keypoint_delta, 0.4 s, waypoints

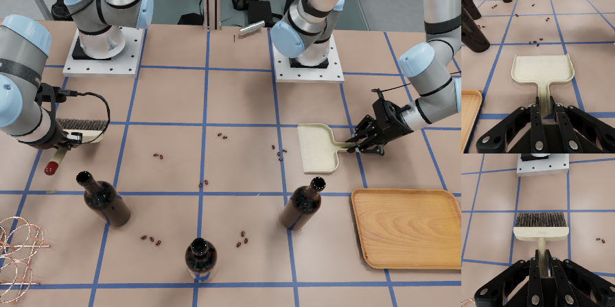R -398 669 392, -14 95 29, 99 13 6, 20. L 407 781 478, -57 82 -1, -1 1 100, 27. Camera 801, 4 87 49, 100 -4 0

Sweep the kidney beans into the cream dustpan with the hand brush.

R616436542526513422485508423 L500500500500500473500500527
